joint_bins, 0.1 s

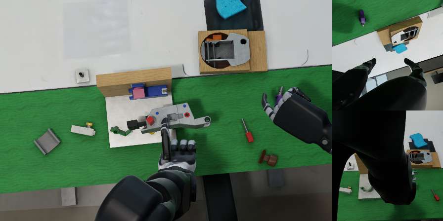R joints -75 -79 97 -18 -48 7 -21, 453 -240 179, 70 7 -72, 17 95 26, 54, tips 6 88 175, 8 158 188, -6 94 121, -25 98 124, -43 98 120. L joints -134 0 -138 -22 61 -13 -13, 413 17 147, 98 12 -19, -19 -4 -98, 39, tips 4 111 164, 5 173 168, 14 113 108, 34 116 106, 51 119 104. Camera 306 23 1218, 13 -1 -99, -5 -100 0

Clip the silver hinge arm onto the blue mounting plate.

128 128 128 128 128 128 128 167 128 128 128 128 128 128 128 128 128 128 128 128 128 128 128 131 127 127 132 123 127 129 0 128 128 128 128 128 128 128 128 128 128 128 128 128 128 128
